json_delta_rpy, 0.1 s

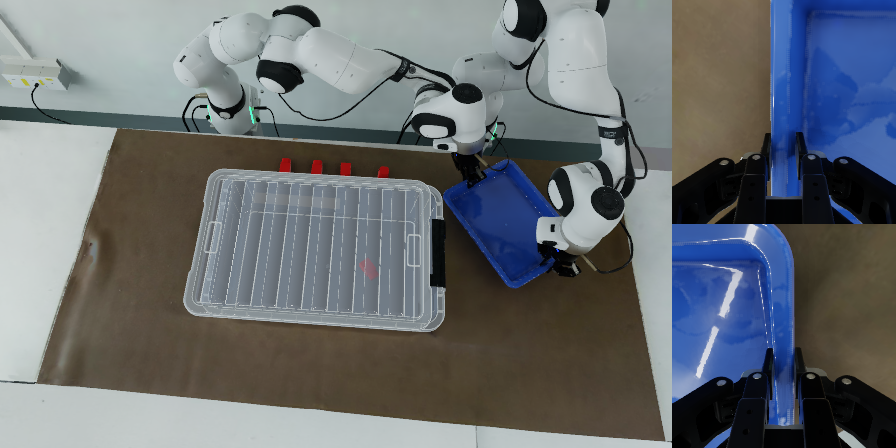R 278 362 63, 16 25 -96, -82 -51 -27, 18. L 522 565 70, 6 4 -100, -82 -57 -7, 22. Camera 979 30 1286, -40 -3 -92, -8 100 0

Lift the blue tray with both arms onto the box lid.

{"right": {"position": {"x": 0.1, "y": -0.3, "z": 1.6}, "grip": 0.00}, "left": {"position": {"x": 0.2, "y": -0.1, "z": 1.4}, "rotation": {"roll": -0.1, "pitch": 0.1, "yaw": 0.0}, "grip": 0.00}}
